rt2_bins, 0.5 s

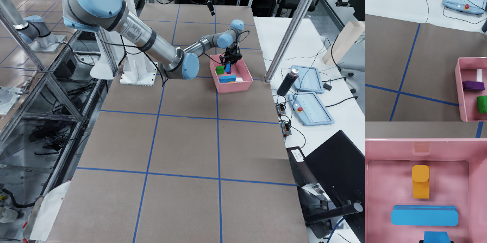R 659 -30 124, 0 0 -100, -98 -20 0, 31. L 523 248 369, 41 8 -91, 20 -98 0, 87. Camera 423 -1137 1021, -4 56 -83, 100 8 0

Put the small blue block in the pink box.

0 127 138 107 128 128 128 254 128 128 128 128 128 128 1
